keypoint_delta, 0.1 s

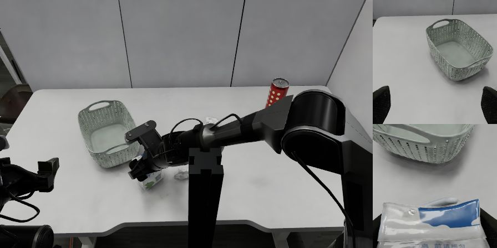R -107 575 447, -42 78 46, 73 -1 69, 68. L -300 413 315, -2 52 85, 100 2 1, 87. Camera 657, 0 70 72, 100 0 0

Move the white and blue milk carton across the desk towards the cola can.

R510433506503495510487496496 L500500500496500500505500500
